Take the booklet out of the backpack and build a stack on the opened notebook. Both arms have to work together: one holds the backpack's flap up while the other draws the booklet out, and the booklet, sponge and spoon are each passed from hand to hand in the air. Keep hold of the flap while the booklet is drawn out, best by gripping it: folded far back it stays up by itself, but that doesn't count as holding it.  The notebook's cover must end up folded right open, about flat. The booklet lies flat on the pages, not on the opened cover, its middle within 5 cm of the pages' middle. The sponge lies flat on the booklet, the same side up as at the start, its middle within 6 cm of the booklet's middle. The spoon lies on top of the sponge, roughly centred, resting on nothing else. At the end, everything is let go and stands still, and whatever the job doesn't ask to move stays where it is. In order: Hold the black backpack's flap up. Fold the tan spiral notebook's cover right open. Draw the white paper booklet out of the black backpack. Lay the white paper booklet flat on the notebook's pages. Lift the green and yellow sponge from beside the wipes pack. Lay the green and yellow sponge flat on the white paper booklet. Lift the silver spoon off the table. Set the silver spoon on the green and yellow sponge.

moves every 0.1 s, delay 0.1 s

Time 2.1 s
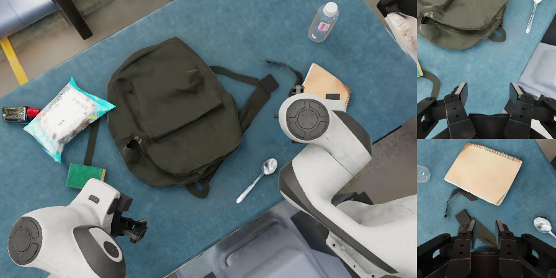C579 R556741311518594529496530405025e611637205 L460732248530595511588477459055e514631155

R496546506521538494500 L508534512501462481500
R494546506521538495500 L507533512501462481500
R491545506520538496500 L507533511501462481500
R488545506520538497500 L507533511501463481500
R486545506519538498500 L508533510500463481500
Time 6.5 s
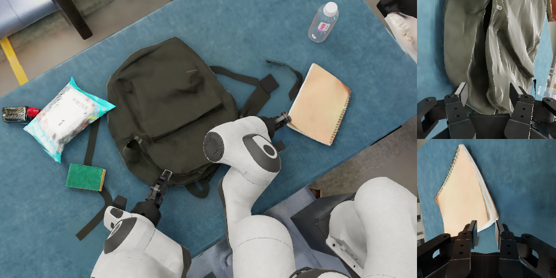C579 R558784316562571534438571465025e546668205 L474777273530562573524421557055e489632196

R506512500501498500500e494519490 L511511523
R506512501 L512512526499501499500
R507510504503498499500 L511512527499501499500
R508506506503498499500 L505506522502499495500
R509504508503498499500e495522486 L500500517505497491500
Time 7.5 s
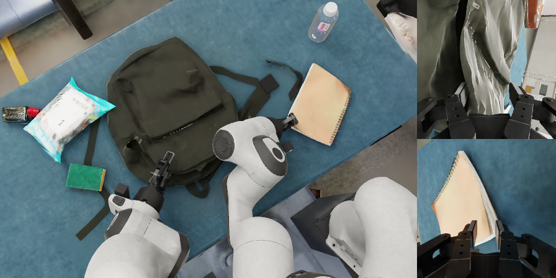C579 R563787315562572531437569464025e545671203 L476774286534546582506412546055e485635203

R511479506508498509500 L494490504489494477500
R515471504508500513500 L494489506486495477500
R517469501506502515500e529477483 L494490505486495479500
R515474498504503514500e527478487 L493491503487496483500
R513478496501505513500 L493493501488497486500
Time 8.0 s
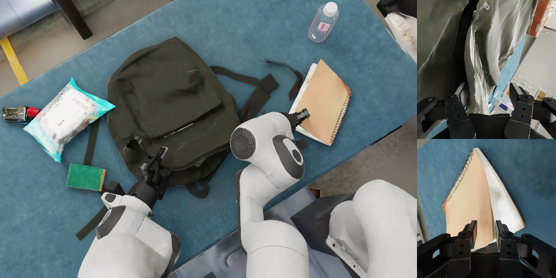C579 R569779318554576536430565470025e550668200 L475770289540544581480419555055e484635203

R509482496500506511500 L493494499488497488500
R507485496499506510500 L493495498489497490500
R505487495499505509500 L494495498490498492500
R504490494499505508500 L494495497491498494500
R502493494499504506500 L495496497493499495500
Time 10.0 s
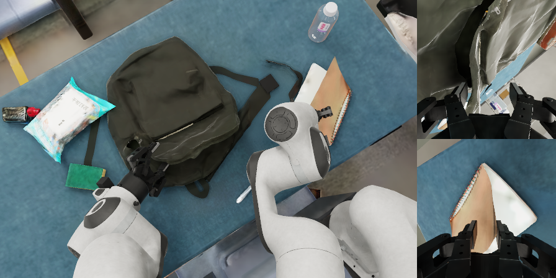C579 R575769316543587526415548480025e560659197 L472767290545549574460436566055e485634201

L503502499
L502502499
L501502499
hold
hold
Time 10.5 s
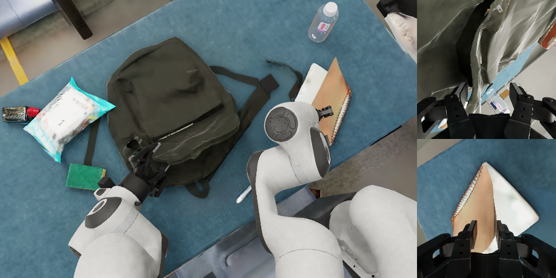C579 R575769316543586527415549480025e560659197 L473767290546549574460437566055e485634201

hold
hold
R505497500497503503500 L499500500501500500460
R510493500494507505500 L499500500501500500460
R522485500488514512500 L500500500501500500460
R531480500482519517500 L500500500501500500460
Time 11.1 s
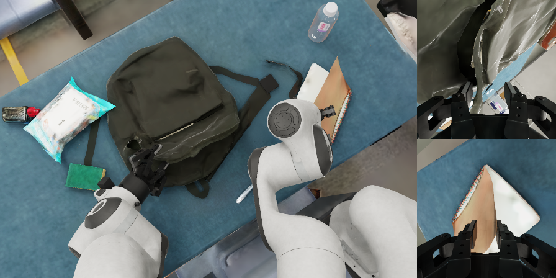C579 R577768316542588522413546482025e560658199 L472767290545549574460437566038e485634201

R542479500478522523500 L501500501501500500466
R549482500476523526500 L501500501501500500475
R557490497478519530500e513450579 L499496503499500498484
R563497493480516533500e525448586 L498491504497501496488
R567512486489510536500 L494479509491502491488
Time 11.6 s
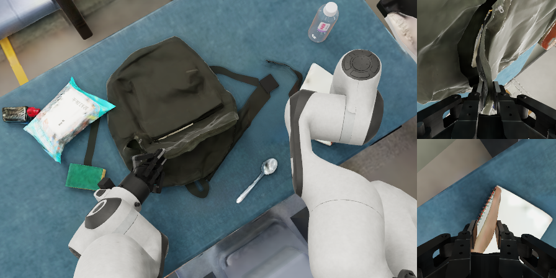C579 R594760314517598493401517497025e562648212 L472767289546549574460437567012e485634200

R570524480497506538500 L491467514485503486488
R565543476504502539500 L487455520481503482490
R559558476510501540500 L484449524479502479490
R548567481511501537500 L483450525478501477490
R540570485511501535500 L483456524476501476490
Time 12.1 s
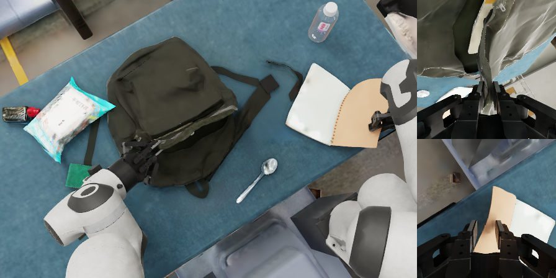C579 R618767306471596493404471500025e579633237 L470757294558553562453459578012e485633199

R535555490508501527500 L483469523473501474490
R534538494506501521500 L484481523471501473490
R524505499502501512500 L484494524468501472490
R515477502500500506500 L485502525466501472490
R485464511 L485507528465501473490
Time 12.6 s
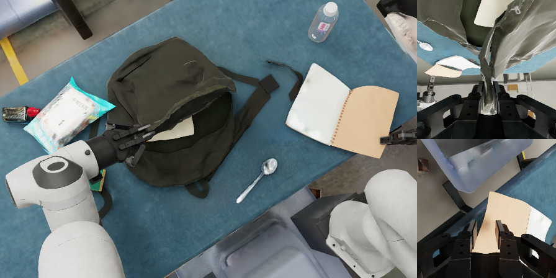C579 R629780302444583503417444497025e613629255 L466744301574549546447501585012e480637203

R462461518 L484508530464501475490
R440469525496501497500 L481508535464501476490
R424477530495502496500 L477508539463501478490
R417485529494502496500 L478508537469502482490
R417488528494503496500e463503473 L479509533474502486490
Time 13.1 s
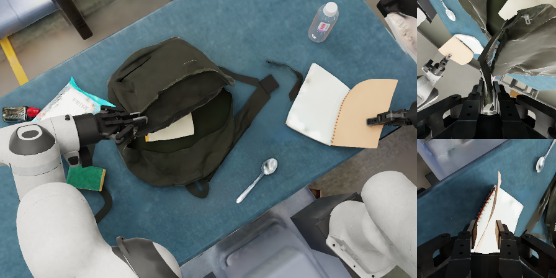C579 R611767313440580503420440494025e599628250 L461744310588538529454550573012e469649217

R420490529495504496500e476503478 L484508523483502492490
R422491532495505496500 L489507515489502496490
R424492536496505496500 L492504508493502498490
R424492540496505497500 L494501504495502499490
R424493532496509497500 L495499502496501500490
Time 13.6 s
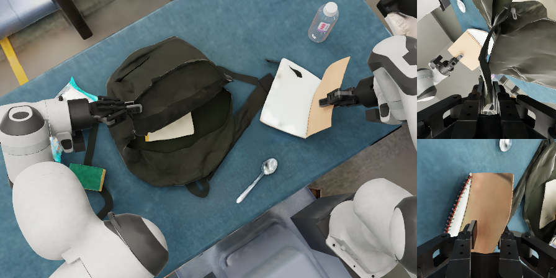C579 R579761325441581500419441495025e589629242 L458746317592533522461565564012e463660225

R423496523496513498500 L495499501497501500490
R423502498496522499500 L496500500
R425507477496529498500 L497502499
R428510460496534497500e487512439 L498502499
R429509447496537496500e491514434
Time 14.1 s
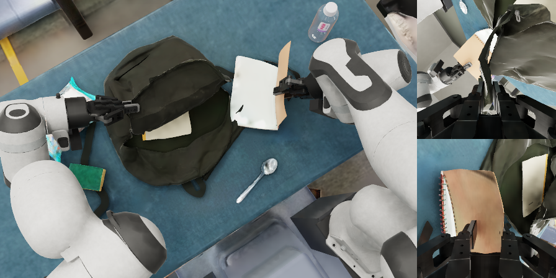C579 R548759329441580511421440512026e585631235 L456746316592534521461567563012e462662226

R424506441496537497500 L507499503
R420503441497537498500 L511499503
R415502442497536501500 L511499503
R414501448497533503500 L510499503
R428499462496525505500 L510499503
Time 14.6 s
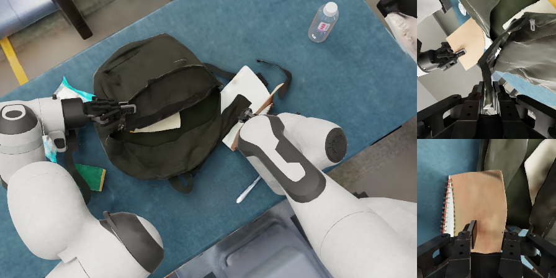C579 R524763308457583535430445545026e580636217 L454746316592535521460567563012e461662226

R435505477498524506500 L507499502
R434512487498524507500 L505499502
R433521496501524508500e437539493 L503499501
R437528503504524506500
R440528504504519507500
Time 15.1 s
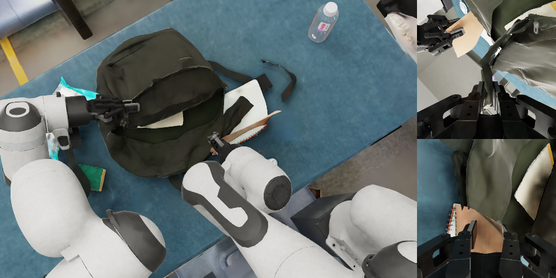C579 R505768296466583544446444563025e568643214 L457746317592534520462567563012e462662226

R449526506505516505500 L500501498
R466517508505512504500 L499501496
R484509511505510502500 L498501497
R493502511503508501500 L497500498
R495498509502507501500 L497499499
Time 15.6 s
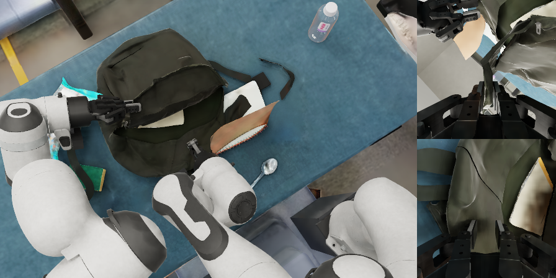C579 R492777295467580550456440566025e554655209 L457746317592533520462568563012e462662226

R496496508501506501500 L497498499
R496495508501506501500 L497498499
R496496507501505501500 L497498500
R497498505501503501500 L498498500
R498499502 L498498500
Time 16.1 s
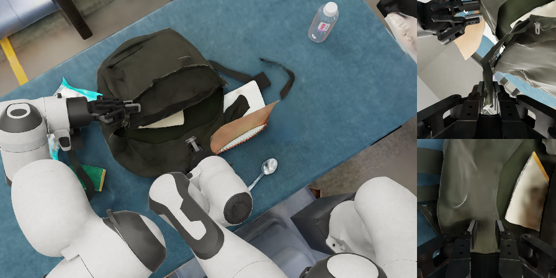C579 R491776297469579553460439568025e553656209 L457747317592533520462568563012e462662226

hold
hold
hold
hold
hold
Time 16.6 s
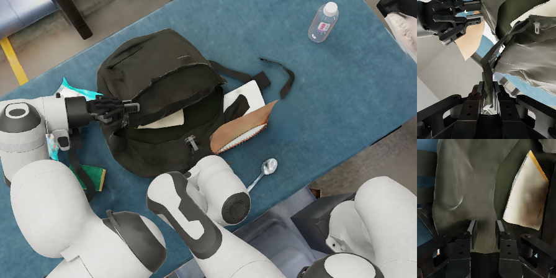C579 R490776298469579553461438568025e552657209 L457746317592533521461568563012e462662226

hold
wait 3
R501487499500496500520
R500476498501494500520
R502454499501486501517
R505436497500480501508
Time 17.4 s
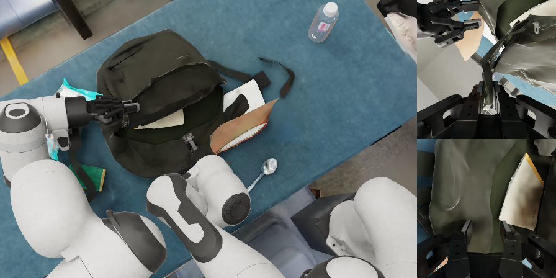C579 R489773298468577555458436565042e555655209 L456746317592534521461567563012e462662226

R513432498496471500500
R520440498491464498500
R521456497489468498500
R522481494486474497500e573440613
R522510489485479494500e552459613
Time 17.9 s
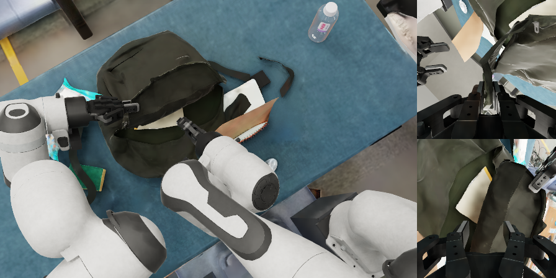C579 R489742303451572549442431544045e575639216 L456746317592534521461567563012e462662226

R521530487486483491500
R518534488490487491500
R515528493494489493500
R512517502498490495500
R510509506498491496500
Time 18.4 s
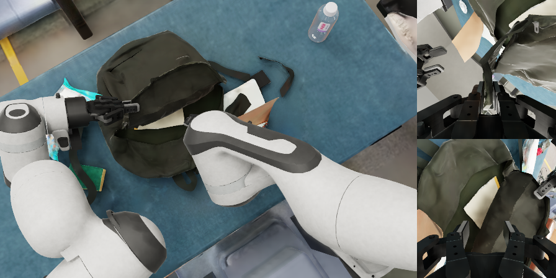C579 R494742303447577535433436538045e588629239 L456746317592534521461567563012e462662226

R509511493493489493500e526496485
R518512494491479488500e531497470
R529515495489469483500e533499460
R543518492487460478500e534499456
R560522490486452471500e533499459
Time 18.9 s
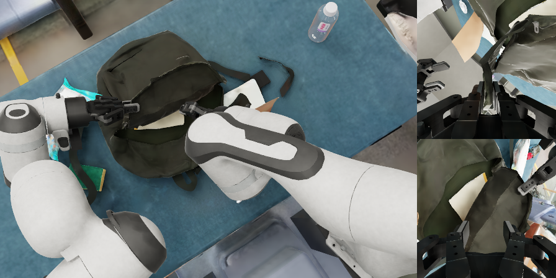C579 R491736310441574533431433527045e593629240 L456746317592534521461567563012e462662226

R573526490488447467500e528499468
R585531494490445464500e521499480
R587534496494444466500e513499494
R580533499497445472500
R563529501498449481500
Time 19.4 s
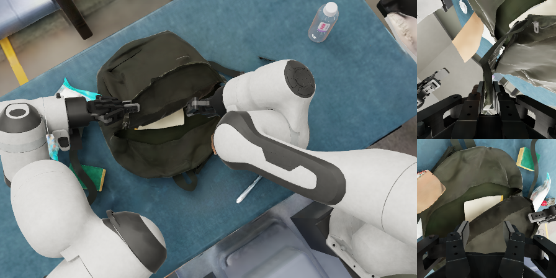C579 R500735310451587501414451487045e599628234 L457746317592534521461567563012e462662226

R539523501498453490500
R524521500498454494500
R518521501498454495500
R517523504497454496500
R517523506496454496500
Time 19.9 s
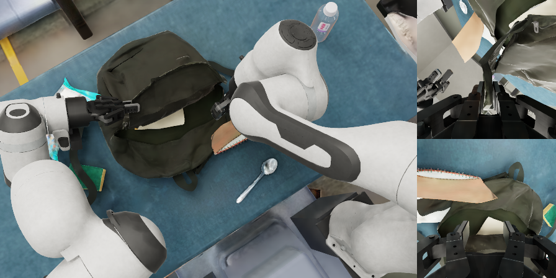C579 R512736312468594485429466438045e600628237 L457746317592534520461567563012e462662226

R518523507496455496500
R518523507496455496500
R518523507495455496500
R518523506495455496500
R518526504495455496500
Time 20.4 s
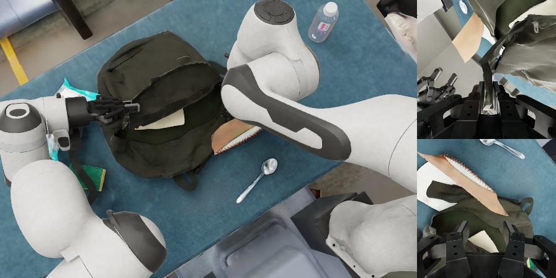C579 R516737314485596477469473409045e597628245 L457746317592534520461567563011e462662226

R518529502495455496500
R517533499494454496500
R515536496494454495500
R513539493494456495500
R513540491494458495500
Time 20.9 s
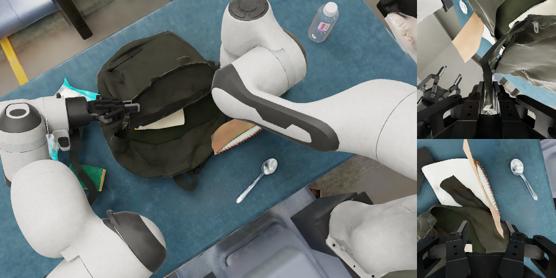C579 R519740317502597478518478404045e594629252 L457746317592534520461567563011e462662226

R514545489493468496500
R514549488493477497500
R515554488493485498500
R516558486493490498500
R516554486493493498500
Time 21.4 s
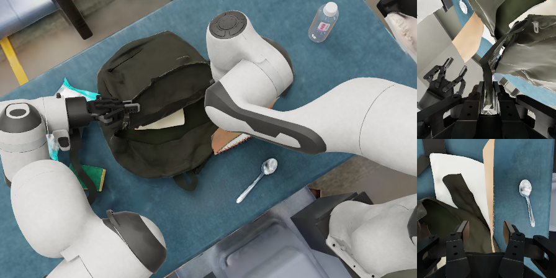C579 R521749315511597480545477413045e591630256 L457746317592534520461567563011e462662226

R515548486494495498500
R514538488494496498500
R513530489494496498500
R512525490494496498500
R512523491494496499500
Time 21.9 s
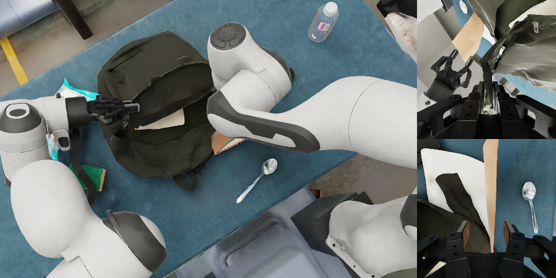C579 R522757314512597480546476414045e589631259 L457746317592534520461567563011e462662226

R512523491494496499500
R512523491494496499500
R511521492495497499500
R508515496496498499500
R504507499
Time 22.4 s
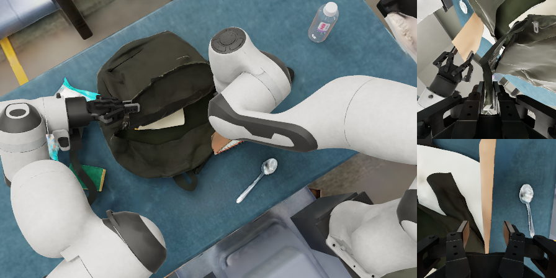C579 R524761312514596477548473417045e588632261 L457746317592534521461567563011e462662226

R501501502
R499497503
R498495502
R498495501
R498496500
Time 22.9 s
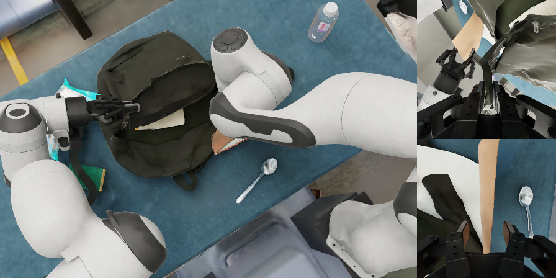C579 R525763312514596475549471418045e588632263 L457746317592534521461567563011e462662226

R499497499
R500498499
R501498498
R501498499
R502498499
R502498498500502499460
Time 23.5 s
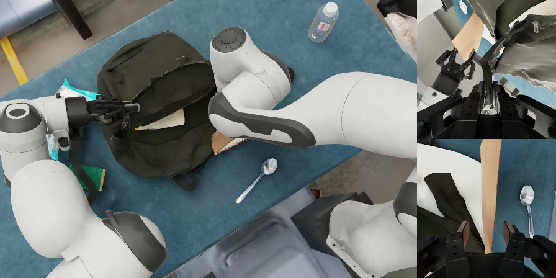C579 R524763312514596476549472418045e588632263 L457746317592534521461567563011e462662226

R503498497500503499460
R503498496500505499460
R503498495501506498468
R503499495501505499478
R503500495500504499487
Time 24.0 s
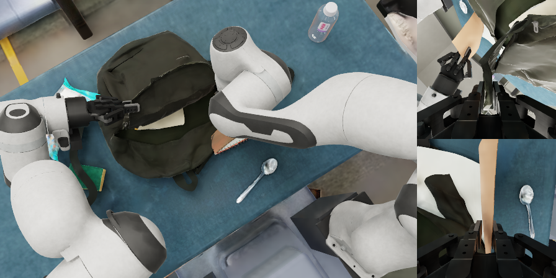C579 R524762312514596476547472416009e588632262 L457746317592534521461567563011e462662226

R505501492500503499500
R507502491501502500500
R513501486502502501500
R518500481504502502500
R523500477506501503499
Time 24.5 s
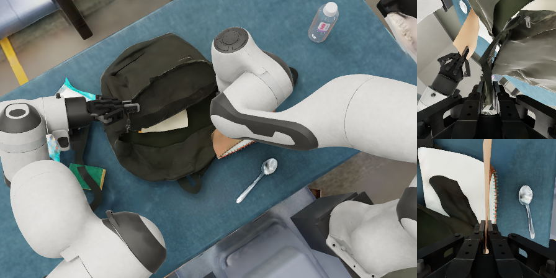C579 R526762312514596477546473415002e589631260 L456746317592534521461567563011e462662226

R526499474507501504499
R531498477508499505498
R535498481508498506498
R542498493508497506498
R549498504507497505498
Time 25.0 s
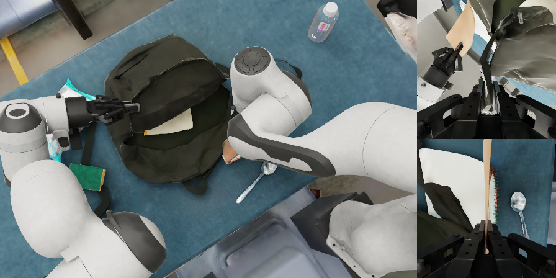C579 R533761306511598484547481414002e594629249 L457746317592534521461567563011e462662226

R555499514506496505498
R558499521506496506498
R557499524506496506498
R556499525507496506498
R555499524507494505498
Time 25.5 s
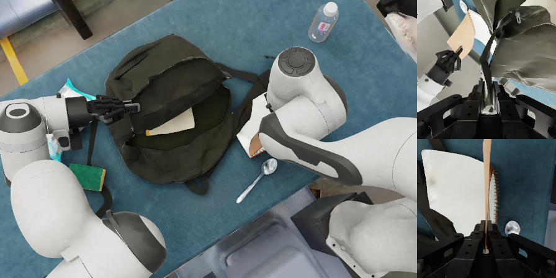C579 R552761311507599489552488415002e601628240 L457746317592534520461567563011e462662226

R555499523508492505498
R556499520508488505498
R556500517508485505498
R557500513508482505498
R557500511507480506498
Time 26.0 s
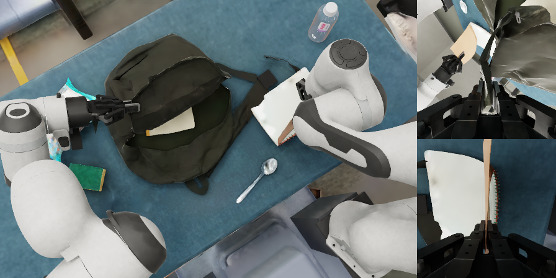C579 R572761320502600496562496421002e605628235 L457746317592534520461567563011e462662226

R554500508507480506498
R552500506507480506498
R548500502507480506498
R545500500507480506498
R543501498506480506498
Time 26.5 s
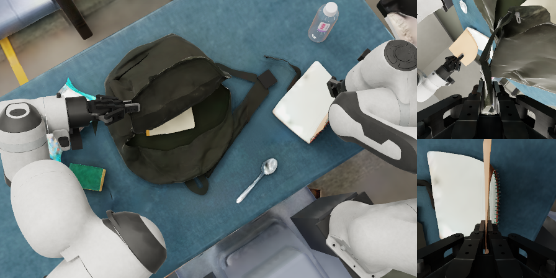C579 R591761323495600501578504438002e611628230 L457746317592534520461567563011e462662226

R542501497506481506498
R534501497506484505498
R527501498505487504498
R515501499504491502498
R507501499504494501498
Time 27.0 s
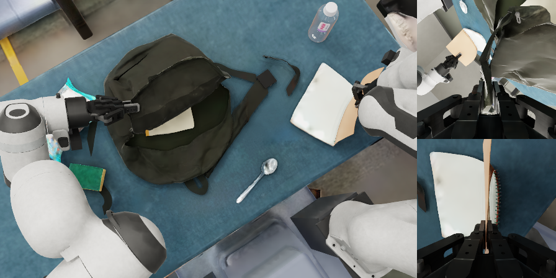C579 R605761323489599503588511454002e615629227 L456746317592534521461567563011e462662226

R502501499503497501498
R501501499503498501498
R501501499503498501498
R501501499503498501498
hold
